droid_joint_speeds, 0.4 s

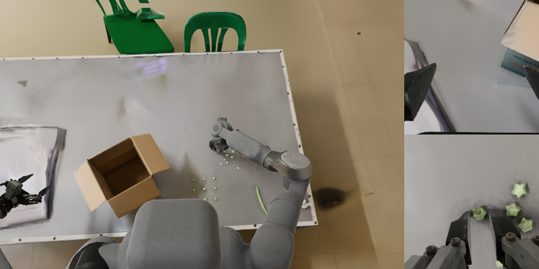R joints 1 62 -64 66 136 -33 54, 529 -136 14, 9 0 -100, -6 -100 -1, 21. L joints 102 -45 -87 -86 -24 10 74, 305 582 274, 71 -38 -59, -49 -87 -3, 88. Camera -1 -36 1453, 39 -1 -92, 0 -100 1

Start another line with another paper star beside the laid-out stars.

[0.10, 0.01, -0.20, -0.01, 0.10, 0.06, -0.10, 0.85, 0.00, 0.00, 0.00, 0.00, 0.00, 0.00, 0.00, 0.00]
